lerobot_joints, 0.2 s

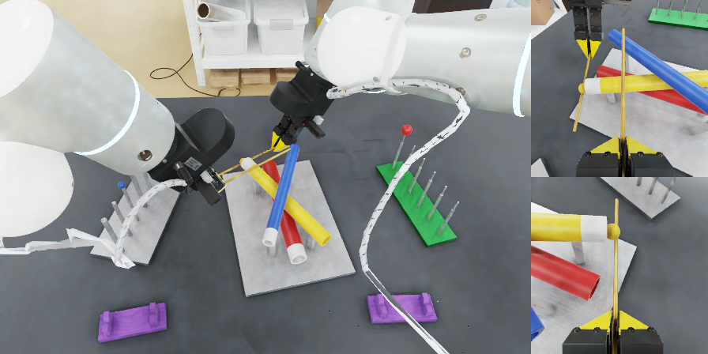R joints 17 -67 2 67 -17 29 -92, 733 -11 60, -15 47 -87, 83 54 15, 3. L joints -2 -35 0 107 55 60 16, 578 98 121, 34 -34 -88, -82 -56 -10, 4. Camera 183 23 592, 66 -1 -75, -2 -100 -1
{"right_j1.pos": 16.7, "right_j2.pos": -67.4, "right_j3.pos": 2.3, "right_j4.pos": 66.8, "right_j5.pos": -17.4, "right_j6.pos": 29.0, "right_j7.pos": -92.2, "right_grip.pos": 4, "left_j1.pos": -1.7, "left_j2.pos": -34.9, "left_j3.pos": 0.4, "left_j4.pos": 107.3, "left_j5.pos": 54.6, "left_j6.pos": 60.1, "left_j7.pos": 16.0, "left_grip.pos": 4}

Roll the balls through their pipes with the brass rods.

{"right_j1.pos": 16.7, "right_j2.pos": -67.4, "right_j3.pos": 2.3, "right_j4.pos": 66.8, "right_j5.pos": -17.4, "right_j6.pos": 29.0, "right_j7.pos": -92.2, "right_grip.pos": 0, "left_j1.pos": -3.6, "left_j2.pos": -34.8, "left_j3.pos": 0.4, "left_j4.pos": 110.2, "left_j5.pos": 55.6, "left_j6.pos": 60.9, "left_j7.pos": 12.8, "left_grip.pos": 0}
